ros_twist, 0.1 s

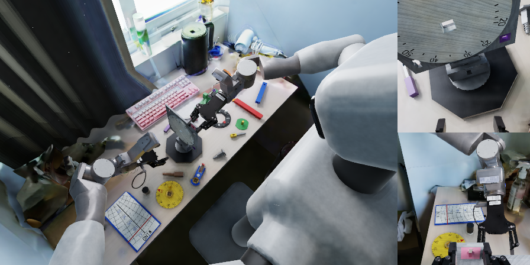R 364 7 233, -2 97 -25, 100 2 0, 30. L 440 120 78, 0 -78 -63, -96 16 -20, 57. Camera 91 256 798, 37 -36 -85, -69 -72 0

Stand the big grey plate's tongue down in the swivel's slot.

right_twist: {linear: {x: -0.002, y: 0.004, z: -0.016}, angular: {x: 0.00, y: 0.00, z: 0.00}}
right_gripper: {position: 0.000}
left_twist: {linear: {x: 0.000, y: 0.000, z: 0.000}, angular: {x: 0.00, y: 0.00, z: 0.00}}
left_gripper: {position: 0.057}
